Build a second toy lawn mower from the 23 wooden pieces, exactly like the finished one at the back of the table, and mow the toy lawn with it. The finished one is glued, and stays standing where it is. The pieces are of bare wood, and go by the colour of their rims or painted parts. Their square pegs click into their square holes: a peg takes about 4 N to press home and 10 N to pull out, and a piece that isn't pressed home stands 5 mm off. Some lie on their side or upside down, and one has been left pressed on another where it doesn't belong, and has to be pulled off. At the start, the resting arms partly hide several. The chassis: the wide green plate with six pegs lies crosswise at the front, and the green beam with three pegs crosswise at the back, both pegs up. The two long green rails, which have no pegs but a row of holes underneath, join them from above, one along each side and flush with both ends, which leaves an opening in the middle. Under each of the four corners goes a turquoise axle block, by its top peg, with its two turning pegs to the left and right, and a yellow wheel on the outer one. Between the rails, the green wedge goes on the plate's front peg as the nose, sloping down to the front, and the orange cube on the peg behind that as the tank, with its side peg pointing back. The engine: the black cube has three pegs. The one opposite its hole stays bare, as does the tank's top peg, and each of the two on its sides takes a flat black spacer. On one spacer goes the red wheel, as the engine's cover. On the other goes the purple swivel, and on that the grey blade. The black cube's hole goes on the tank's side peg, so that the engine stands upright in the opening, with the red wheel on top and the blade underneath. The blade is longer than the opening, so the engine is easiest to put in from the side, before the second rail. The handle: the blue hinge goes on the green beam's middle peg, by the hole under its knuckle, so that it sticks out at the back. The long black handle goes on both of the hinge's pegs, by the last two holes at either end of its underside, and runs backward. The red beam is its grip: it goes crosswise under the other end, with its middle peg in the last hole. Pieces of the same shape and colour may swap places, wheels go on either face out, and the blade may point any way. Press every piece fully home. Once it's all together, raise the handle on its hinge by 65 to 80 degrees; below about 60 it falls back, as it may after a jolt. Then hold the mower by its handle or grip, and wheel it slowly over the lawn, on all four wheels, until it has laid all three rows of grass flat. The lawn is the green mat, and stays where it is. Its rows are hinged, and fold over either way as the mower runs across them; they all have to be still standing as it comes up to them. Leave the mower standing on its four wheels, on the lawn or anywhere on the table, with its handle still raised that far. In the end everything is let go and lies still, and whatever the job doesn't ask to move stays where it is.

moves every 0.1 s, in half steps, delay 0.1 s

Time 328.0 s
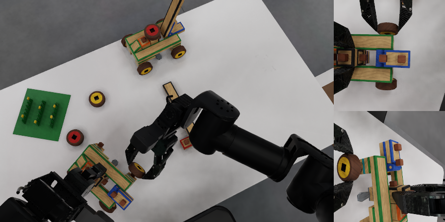C572 R475731280452573451429501571051e578681266 L450719276516594529437533429031e397645184

R492506482495502505490e507502496 L504498501
R491506479495502505490e505502495 L505498503
R493506478 L507498504
R491504477 L507496504
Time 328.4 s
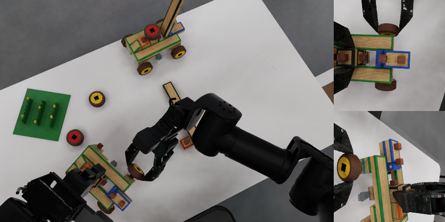C572 R474732279449571451431501573052e579681265 L449720275515595529437532429031e397645183

R489504477 L509496506
R500500500500500500490 L509496506
R500500500 L509494506
L511494505
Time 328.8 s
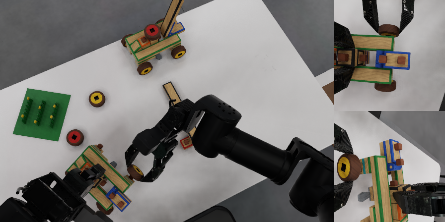C572 R474732279449571451431501573052e579681265 L449720275515594529437532429031e397645183

R497500495 L509496504
R506490510506494493490 L509496504
R514482524512490485490 L509496504
R507482520509492490490 L507496504
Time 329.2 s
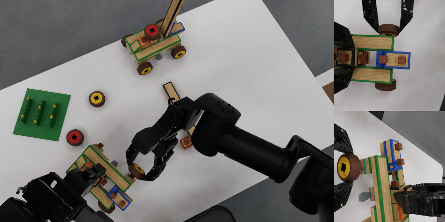C572 R476731281455575452429502570052e579680267 L451719276517594530437534430031e397645184

R500492508
L497502497
hold
hold
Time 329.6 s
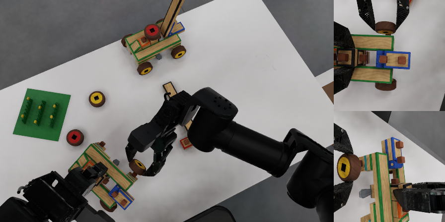C572 R476730282456577453428502570052e578679269 L451719276517594530437534430031e397646184

R507498496497500503490
R516496494496502507490
R518498501497502505490
R515498506
R520490520
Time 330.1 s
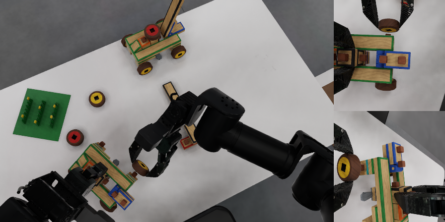C572 R478729282453574452429501570052e581679268 L451719276517594530437533430031e397646184

R529486530
R522490526
R507496512e510490511
Re504494507
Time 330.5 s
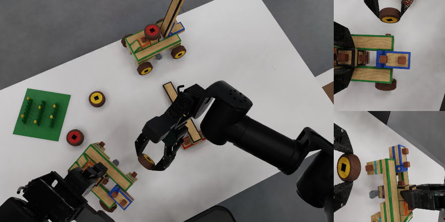C572 R482727286453574451429501570052e583678269 L451719276517594530437533430031e397646184

hold
hold
hold
R495504497510496509490
R488508491518492517490
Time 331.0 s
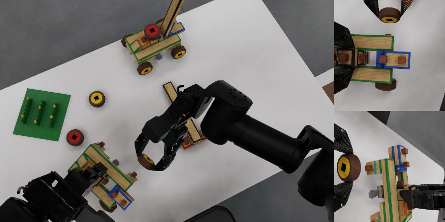C572 R481727286452574453428497569052e585678269 L451719276517594530437533430031e397646184

R488510482519490521490
R488510482519490521490
R488510482520492520490
R488510482520492520490
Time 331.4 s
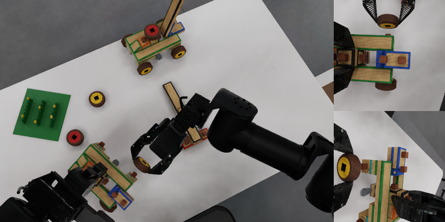C572 R478729284443573461426476563052e588679266 L451719276517594530437533430031e397646184

R492508483511494513490
R496508484
R496504493
R497502495
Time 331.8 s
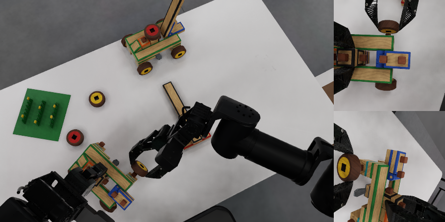C572 R476730281440571463426469559052e590680264 L451719276517594530437533430031e397646184

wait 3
R499502496
R499502496500498498490
R497500495
R495498497
